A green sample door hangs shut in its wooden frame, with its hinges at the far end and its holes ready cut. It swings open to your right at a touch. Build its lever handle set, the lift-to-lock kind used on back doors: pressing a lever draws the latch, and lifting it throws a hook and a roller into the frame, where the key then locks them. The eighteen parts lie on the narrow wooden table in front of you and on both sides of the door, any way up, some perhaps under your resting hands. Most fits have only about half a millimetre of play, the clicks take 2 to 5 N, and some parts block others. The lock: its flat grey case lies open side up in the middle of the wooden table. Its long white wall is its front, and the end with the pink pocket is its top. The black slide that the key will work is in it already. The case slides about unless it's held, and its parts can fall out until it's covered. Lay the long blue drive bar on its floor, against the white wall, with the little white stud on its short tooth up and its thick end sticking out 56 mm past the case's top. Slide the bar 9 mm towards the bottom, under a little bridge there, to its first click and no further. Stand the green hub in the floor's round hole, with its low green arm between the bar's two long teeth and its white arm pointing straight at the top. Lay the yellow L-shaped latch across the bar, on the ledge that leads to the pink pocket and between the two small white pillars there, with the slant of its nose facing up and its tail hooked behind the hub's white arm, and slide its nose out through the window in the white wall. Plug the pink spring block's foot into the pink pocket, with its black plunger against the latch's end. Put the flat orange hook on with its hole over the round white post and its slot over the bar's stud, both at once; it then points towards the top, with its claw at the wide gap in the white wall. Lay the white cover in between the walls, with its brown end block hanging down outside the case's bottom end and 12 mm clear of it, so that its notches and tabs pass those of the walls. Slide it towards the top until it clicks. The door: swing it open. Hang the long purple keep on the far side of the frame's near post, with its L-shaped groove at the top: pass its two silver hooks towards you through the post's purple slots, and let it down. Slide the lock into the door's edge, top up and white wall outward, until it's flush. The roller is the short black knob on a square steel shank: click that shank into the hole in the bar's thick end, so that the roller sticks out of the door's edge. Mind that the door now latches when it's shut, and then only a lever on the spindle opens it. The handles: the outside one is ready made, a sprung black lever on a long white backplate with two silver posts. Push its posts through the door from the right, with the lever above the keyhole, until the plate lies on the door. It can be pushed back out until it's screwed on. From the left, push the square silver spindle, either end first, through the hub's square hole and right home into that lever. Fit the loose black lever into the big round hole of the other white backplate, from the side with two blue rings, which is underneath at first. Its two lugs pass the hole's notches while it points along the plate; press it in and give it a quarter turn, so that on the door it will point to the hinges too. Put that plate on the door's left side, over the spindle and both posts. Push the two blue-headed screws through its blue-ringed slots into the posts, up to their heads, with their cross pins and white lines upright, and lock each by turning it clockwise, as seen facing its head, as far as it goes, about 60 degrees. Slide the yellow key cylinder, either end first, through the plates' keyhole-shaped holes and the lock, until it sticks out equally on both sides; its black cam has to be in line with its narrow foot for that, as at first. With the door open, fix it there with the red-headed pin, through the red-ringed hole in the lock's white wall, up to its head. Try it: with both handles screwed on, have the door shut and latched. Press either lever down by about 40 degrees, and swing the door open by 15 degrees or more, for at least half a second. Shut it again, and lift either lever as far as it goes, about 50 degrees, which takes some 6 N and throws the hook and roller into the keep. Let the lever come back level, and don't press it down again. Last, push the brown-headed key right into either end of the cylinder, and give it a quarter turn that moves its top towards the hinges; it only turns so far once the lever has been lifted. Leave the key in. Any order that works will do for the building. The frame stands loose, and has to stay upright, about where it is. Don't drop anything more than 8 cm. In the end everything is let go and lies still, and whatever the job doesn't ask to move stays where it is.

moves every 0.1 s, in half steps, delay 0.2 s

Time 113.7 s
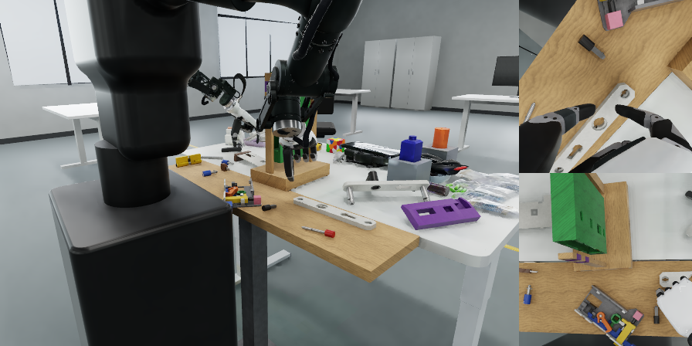C517 R521564444503598519512481597021e527478361 L487570572502600495579501562096e409486545

L486516504498492496500
L489514504498492496500
L489512504498492499500
L492510504498492499500
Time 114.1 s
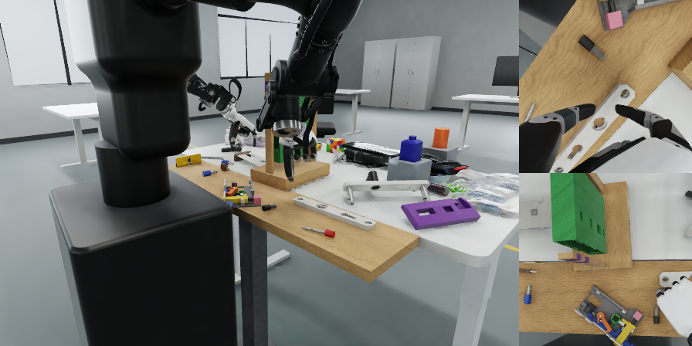C517 R521564444503598519512481597021e527478361 L484574573506600494575500567096e408488544

L493510502498494499500
L492512504498494499500
L495508503
L496502502
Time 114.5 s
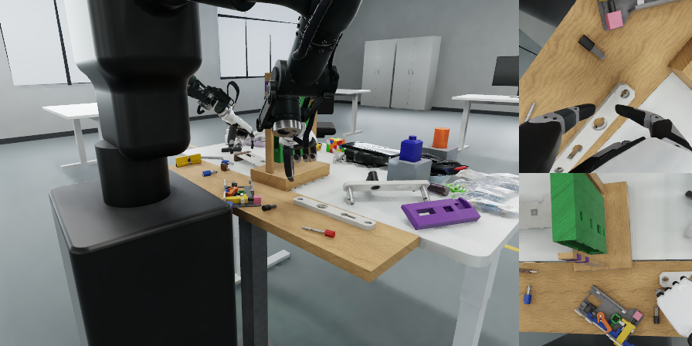C517 R521564444503598519512481597021e527478361 L482576573507599493572500570096e407490544

hold
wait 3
L501506498
L501512498
L501514498
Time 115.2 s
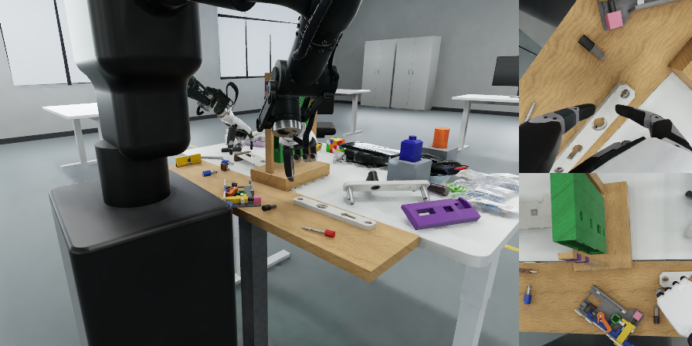C517 R521564444503598519512481597021e527478361 L482577574508599493571500571096e407490544

L500514500
L500512500
L500512500
L500514500
